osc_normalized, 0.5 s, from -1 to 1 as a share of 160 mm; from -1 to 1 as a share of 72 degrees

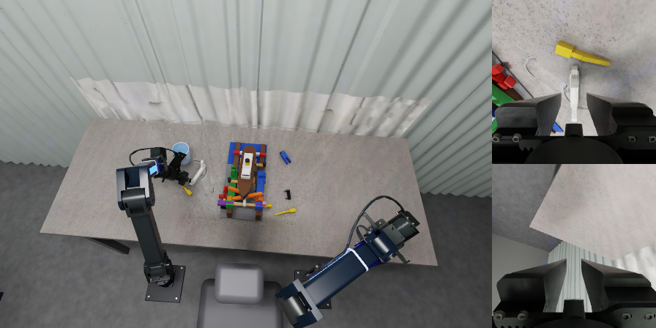R 141 -467 315, 32 -51 -80, 84 55 -2, 19. L 418 276 85, 26 -34 -91, 42 88 -21, 35. Camera -82 -27 1173, 47 2 -88, 4 -100 0

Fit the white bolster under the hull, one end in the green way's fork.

[0.000, 0.000, 0.000, 0.000, 0.000, 0.000, 0.52, 0.018, -0.044, -0.152, -0.001, 0.000, -0.001, 0.13]
